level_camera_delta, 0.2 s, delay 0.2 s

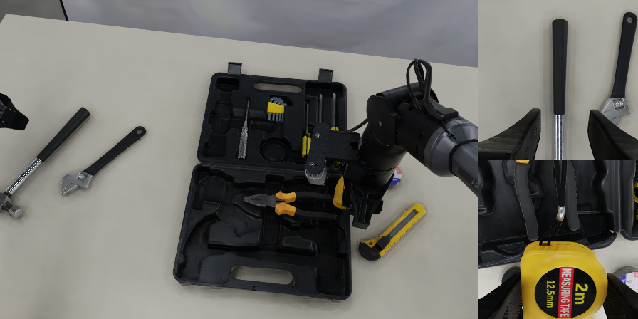R 181 620 330, 1 100 9, 26 -9 96, 57. L -374 595 456, 34 91 23, 84 -18 -51, 37. Camera 715, 0 85 53, 100 0 0

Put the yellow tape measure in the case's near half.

R441503455498500499459 L500500500500500500501
